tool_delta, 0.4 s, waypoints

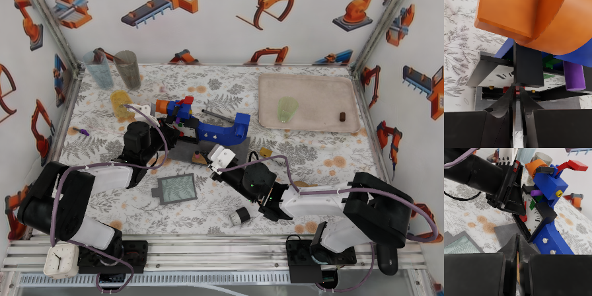R -35 753 405, -78 -2 63, 60 -31 74, 0. L -135 843 534, 38 32 87, 85 -50 -19, 4. Camera 954, 2 87 49, 100 -2 0

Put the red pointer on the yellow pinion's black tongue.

R500500500500500500500 L502501501499500500510
